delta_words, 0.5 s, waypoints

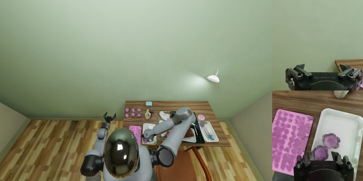R 72 1240 385, -4 96 26, 99 0 14, 62. L -327 1121 623, 8 29 95, 100 1 -9, 102. Camera 1289, -2 76 65, 100 3 0

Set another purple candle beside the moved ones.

R right 1 down 9 away 3 tipaway 0 close 37
